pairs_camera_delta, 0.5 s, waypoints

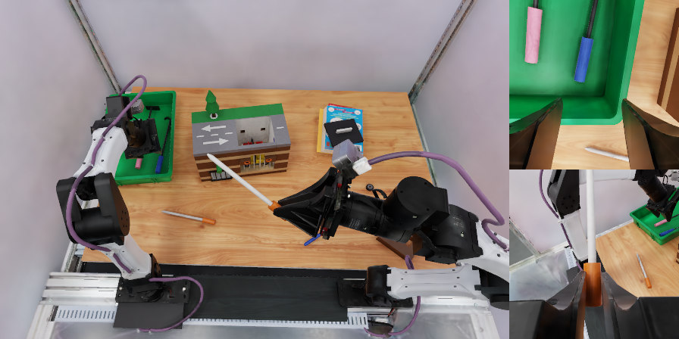R 48 64 550, -96 -25 15, 28 -64 71, 16. L -325 -56 1007, 4 0 100, 97 -23 -3, 54. Camera 960, 0 -51 -86

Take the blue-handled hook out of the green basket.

R: position x=+1 y=+0 z=+0 rotation rx=-0.3 ry=+0.4 rz=-0.2 grip=-16 | L: position x=-12 y=+6 z=+46 rotation rx=-0.6 ry=+11.5 rz=+8.3 grip=+1
